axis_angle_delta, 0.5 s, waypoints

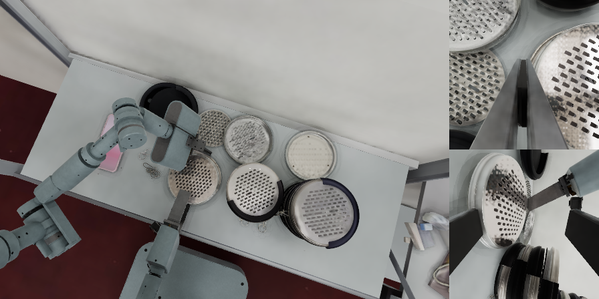R 342 62 73, 95 0 -32, 32 -1 95, 88. L 491 55 42, 2 -50 -87, -100 0 -2, 0. Camera 357 -43 914, 18 5 -98, 31 -95 0

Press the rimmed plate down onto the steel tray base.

right position: 0.6 -0.1 -0.1; rotation: -0.35 -0.90 -0.27 0.6
left position: 0.3 0.0 0.0; rotation: -0.01 0.98 -0.21 1.4
